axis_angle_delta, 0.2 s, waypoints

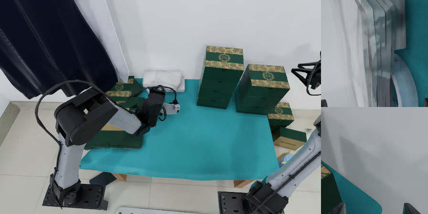R 473 -524 187, 72 62 -30, 65 -76 -2, 41. L 429 24 60, 94 -14 -32, -31 8 -95, 71. Camera -84 -34 738, 54 6 -84, 6 -100 -4

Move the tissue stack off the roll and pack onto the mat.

right position: 0.0 0.0 0.0; rotation: 0.67 0.74 0.00 0.1; gripper: 4.0
left position: 1.0 -0.3 0.1; rotation: -0.50 -0.65 -0.57 0.9; gripper: 7.0
